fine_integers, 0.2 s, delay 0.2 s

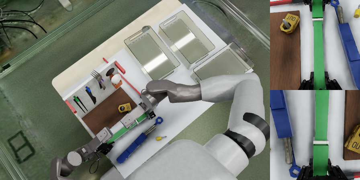R 280 -174 19, 0 10 -100, 100 -4 -1, 30. L 289 29 19, -4 -64 -76, -100 5 1, 23. Camera 109 34 1206, 23 -20 -95, -64 -77 0
28005,-17384,1917,-22167,-21203,-1044,2985,28934,2929,1873,17669,-18443,6359,2287

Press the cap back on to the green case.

28126,-16337,1950,-22189,-21192,-1045,24,28931,2927,1874,17668,-18442,6358,0
